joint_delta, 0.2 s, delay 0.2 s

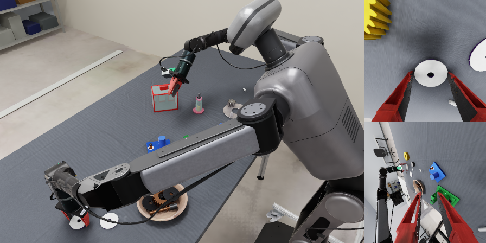R joints 34 143 -82 21 -46 55, 474 -66 212, 0 74 -67, -11 -67 -74, 32. L joints -20 129 -120 3 69 67, 470 526 15, -3 -1 -100, -98 -21 3, 62. Camera -140 808 906, 42 -66 -63, -84 -54 0

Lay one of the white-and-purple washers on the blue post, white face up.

R500500500500500500501 L486486514503498494460
